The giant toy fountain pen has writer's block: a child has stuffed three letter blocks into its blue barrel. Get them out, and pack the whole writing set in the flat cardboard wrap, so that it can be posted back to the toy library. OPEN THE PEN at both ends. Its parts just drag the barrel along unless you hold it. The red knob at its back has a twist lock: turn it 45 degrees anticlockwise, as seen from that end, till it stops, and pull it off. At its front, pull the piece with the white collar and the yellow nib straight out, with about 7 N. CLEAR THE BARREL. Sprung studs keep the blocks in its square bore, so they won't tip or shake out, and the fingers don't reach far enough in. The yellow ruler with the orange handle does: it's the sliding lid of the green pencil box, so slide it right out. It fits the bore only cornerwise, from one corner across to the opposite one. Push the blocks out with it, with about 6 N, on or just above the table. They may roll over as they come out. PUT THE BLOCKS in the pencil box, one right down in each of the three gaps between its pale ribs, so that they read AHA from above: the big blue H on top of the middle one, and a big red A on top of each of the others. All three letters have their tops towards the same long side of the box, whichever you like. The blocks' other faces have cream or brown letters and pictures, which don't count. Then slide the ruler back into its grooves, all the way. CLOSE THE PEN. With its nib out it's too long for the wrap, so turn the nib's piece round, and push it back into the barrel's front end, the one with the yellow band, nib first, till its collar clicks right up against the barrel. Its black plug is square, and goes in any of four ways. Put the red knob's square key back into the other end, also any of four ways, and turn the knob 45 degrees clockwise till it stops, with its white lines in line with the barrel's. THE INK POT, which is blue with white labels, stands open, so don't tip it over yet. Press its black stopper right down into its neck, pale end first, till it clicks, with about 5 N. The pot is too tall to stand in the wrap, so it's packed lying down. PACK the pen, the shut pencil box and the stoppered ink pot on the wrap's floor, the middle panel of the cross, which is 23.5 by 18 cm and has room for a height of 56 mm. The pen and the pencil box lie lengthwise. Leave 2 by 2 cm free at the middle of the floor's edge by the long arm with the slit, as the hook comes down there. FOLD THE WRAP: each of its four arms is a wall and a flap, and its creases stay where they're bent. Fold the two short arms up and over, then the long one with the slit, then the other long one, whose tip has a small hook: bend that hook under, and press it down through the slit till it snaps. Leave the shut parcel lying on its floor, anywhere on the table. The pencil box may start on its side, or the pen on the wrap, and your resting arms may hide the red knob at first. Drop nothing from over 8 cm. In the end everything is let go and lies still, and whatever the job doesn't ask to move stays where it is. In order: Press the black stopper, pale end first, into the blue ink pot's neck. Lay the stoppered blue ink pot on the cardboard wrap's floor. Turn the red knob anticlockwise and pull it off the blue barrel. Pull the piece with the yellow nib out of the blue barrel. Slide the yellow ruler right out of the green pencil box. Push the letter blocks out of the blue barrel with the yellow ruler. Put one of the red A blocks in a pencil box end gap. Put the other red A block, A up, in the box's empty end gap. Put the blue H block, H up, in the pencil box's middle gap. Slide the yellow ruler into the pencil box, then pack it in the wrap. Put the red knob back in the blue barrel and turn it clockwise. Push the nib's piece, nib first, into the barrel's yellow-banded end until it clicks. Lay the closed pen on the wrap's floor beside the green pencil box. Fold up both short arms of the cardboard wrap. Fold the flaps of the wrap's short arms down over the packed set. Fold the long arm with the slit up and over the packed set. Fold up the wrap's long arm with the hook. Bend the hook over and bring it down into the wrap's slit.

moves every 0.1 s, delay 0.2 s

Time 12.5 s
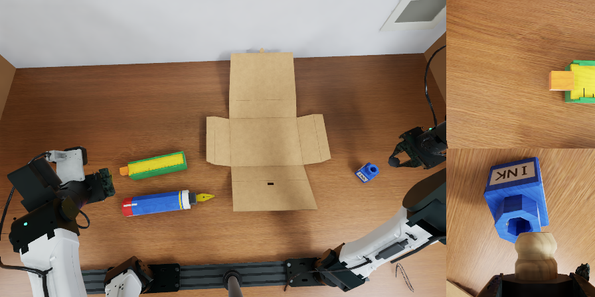C568 R617671305475596489535499406025 L414660293487582555597500523082

R496497505500532515490
R493500503500531517490
R493496504502531517490
R493492504504530516490
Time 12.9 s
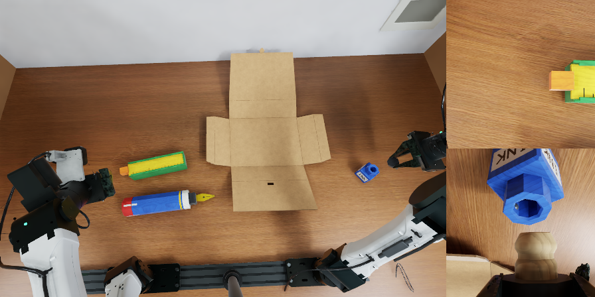C568 R617671305459591498505500400025 L414660293487582555597500523082

R494491505505530516490
R495490506507529515490
R496488506508529514490
R496484506510529514490
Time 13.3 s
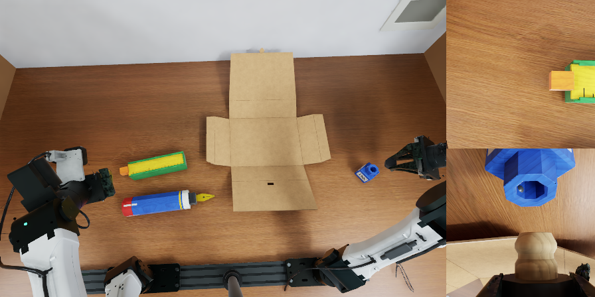C568 R615673305444582513476499403025 L414660293487582555597500523082

R496482507511529513490
R496482507511528513490
R496481507512528513490
R497482506512527513490
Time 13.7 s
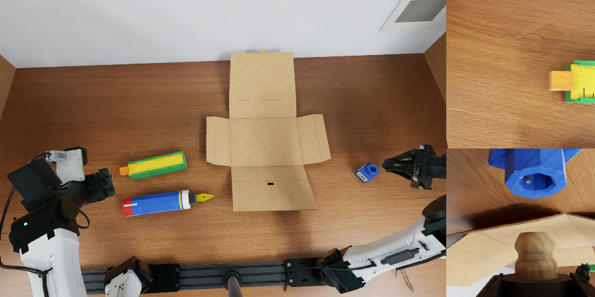C568 R614673305440572535450500414025 L414660293487582555597500523082

R495483504511524511490
R492485503510520510490
R492495506507513509490
R494505508504507508490
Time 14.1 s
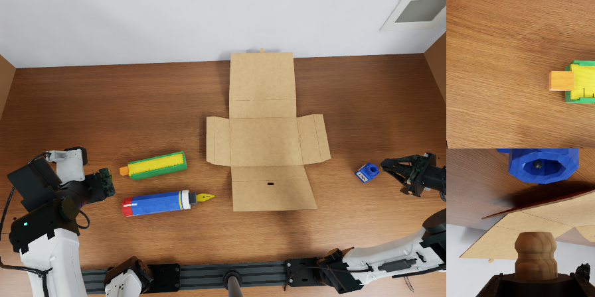C568 R612673305445562555431502428025 L414660293487582555597500523082

R497503506502504505490
R499500502500503503490
R500499500500502502490
hold
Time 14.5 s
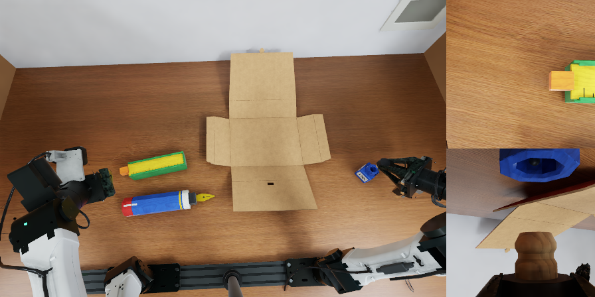C568 R611674306445559559427500432025 L414660293487582555597500523082

R500498501
R500498502
R500498502
R500498502
R500498502
R500498502
R500499502
R500498501
hold
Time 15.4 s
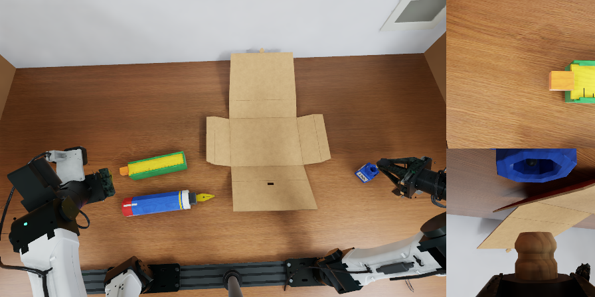C568 R611674306445559559426499433025 L414660293487582555597500523082

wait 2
R501501500503500502490
R502503498504501503490
R503506498504501502490
R504509499
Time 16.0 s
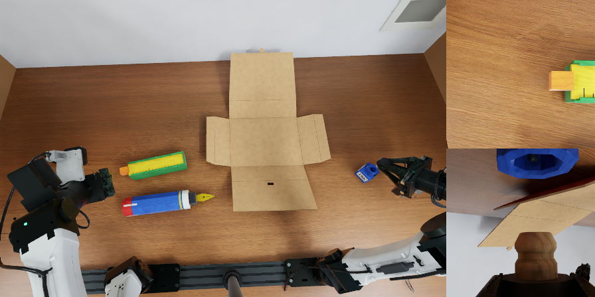C568 R611674306445557561426499433025 L414660293487582555597500523082

R502509500
R502509500
R501509499
R501509499
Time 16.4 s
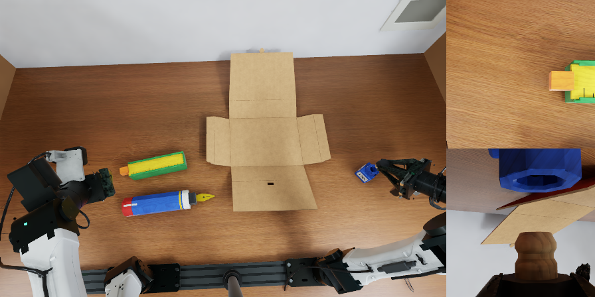C568 R612676306444555562425499434025 L414660293487582555597500523082

R501509499
R501509499
R500508498500499499490
R499506498
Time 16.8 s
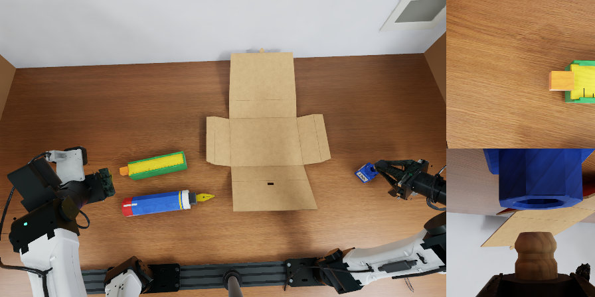C568 R612678306444555562425499434025 L414660293487582555597500523082

R499505498
R500504498
R500503499
R501503499
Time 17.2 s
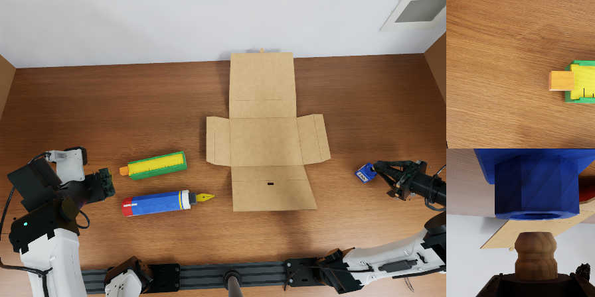C568 R611679306444555562425498434025 L414660293487582555597500523082

R501503499
R501503499
R501503499
R500503499
R500503499
R500502499
R500502499
R500502499
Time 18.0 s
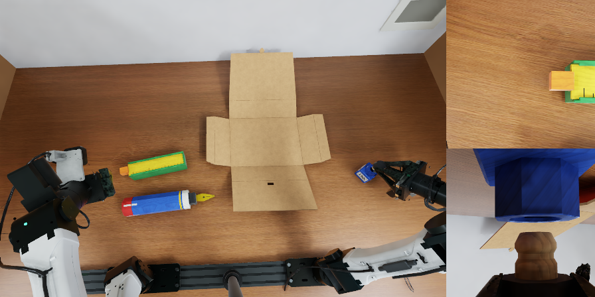C568 R611679306444555562425499434025 L414660293487582555597500523082

R500502499
R500506498499498499490
R501509498
R501511498
R502509499498500499490
R502508499
R500509498
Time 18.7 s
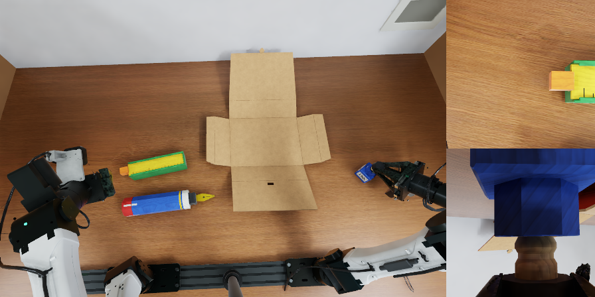C568 R612681306444555562426500433025 L414660293487582555597500523082

R500510498
R499510498
R500513496496500500490
R500517495495500499490
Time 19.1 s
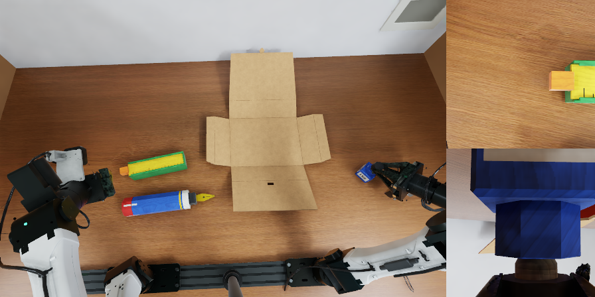C568 R612683306444556562426500433025 L414660293487582555597500523082

R500520493493499499490
R500521491491499499490
R500523489490498498490
R500526488489498497490
